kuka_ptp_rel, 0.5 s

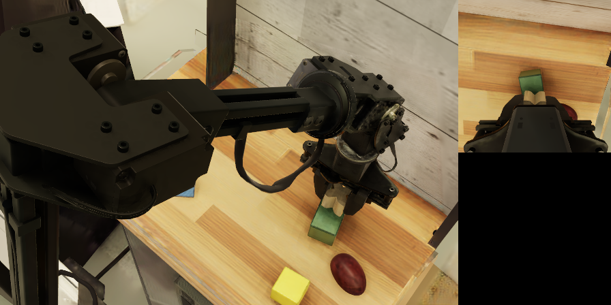R joints -10 17 18 3 56 -19, 320 -60 61, 0 1 -100, 12 -99 -1, 24. Camera 32 -161 587, 40 35 -84, 66 -75 0

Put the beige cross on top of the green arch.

PTP_REL {A1 0.12, A2 1.52, A3 0.86, A4 0.11, A5 -2.30, A6 0.01}
GRIP(0.0)
